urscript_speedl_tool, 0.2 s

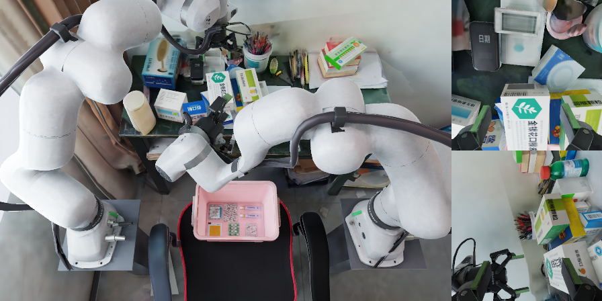R 4 905 621, 56 16 82, -10 99 -12, 91. L -40 924 847, 0 100 0, 99 0 13, 90. Camera 1083, 0 90 44, 100 1 0

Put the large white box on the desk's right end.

speedl(in_tool([-0.033, 0.096, -0.207, 0.48, -0.34, -0.17]), a=5) # right
rq_move(1) # right
speedl(in_tool([0.000, 0.000, 0.000, 0.00, 0.00, 0.00]), a=5) # left
rq_move(1) # left
